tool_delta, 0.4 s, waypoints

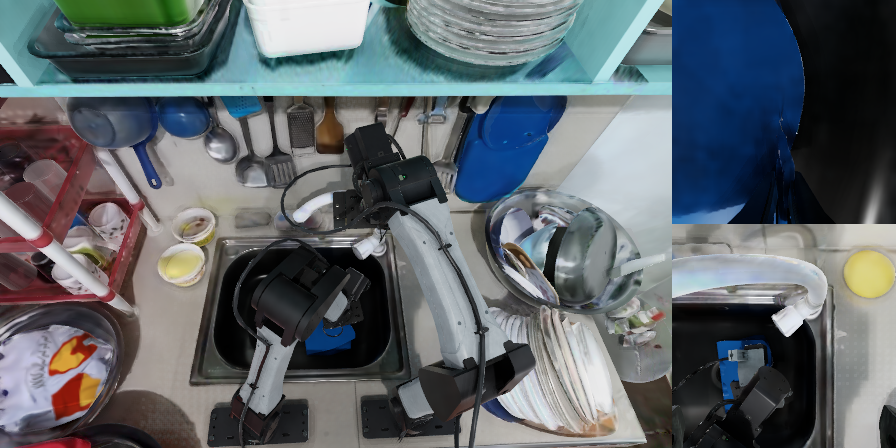R 73 562 400, -1 89 45, 100 -1 4, 97. L 39 968 362, 17 94 30, 96 -22 16, 8. Camera 1002, 1 83 56, 100 -1 0

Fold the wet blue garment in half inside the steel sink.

R500500500500500500501 L505515503496503500492
